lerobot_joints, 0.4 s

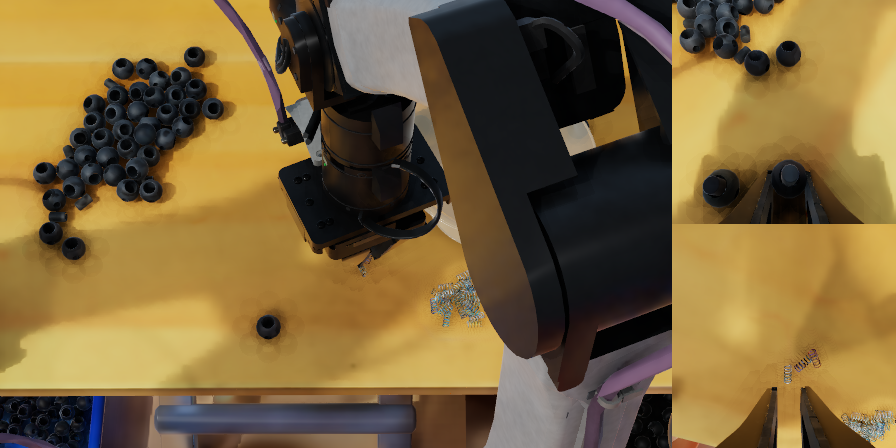R joints 21 97 54 -48 0 -3, 248 -92 33, -2 0 -100, 41 -91 -1, 11. L joints 43 96 25 -28 52 101, 205 202 13, 47 -64 -61, -81 -59 0, 16. Camera -150 -74 755, 50 0 -87, 0 -100 0
{"right_j1.pos": 21.5, "right_j2.pos": 97.4, "right_j3.pos": 53.7, "right_j4.pos": -47.5, "right_j5.pos": -0.2, "right_j6.pos": -2.9, "right_grip.pos": 13, "left_j1.pos": 42.8, "left_j2.pos": 96.4, "left_j3.pos": 25.1, "left_j4.pos": -27.6, "left_j5.pos": 52.0, "left_j6.pos": 101.4, "left_grip.pos": 18}

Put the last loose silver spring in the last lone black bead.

{"right_j1.pos": 21.5, "right_j2.pos": 97.4, "right_j3.pos": 54.0, "right_j4.pos": -47.5, "right_j5.pos": -0.2, "right_j6.pos": -2.9, "right_grip.pos": 14, "left_j1.pos": 42.8, "left_j2.pos": 96.4, "left_j3.pos": 25.1, "left_j4.pos": -27.6, "left_j5.pos": 52.0, "left_j6.pos": 101.4, "left_grip.pos": 3}
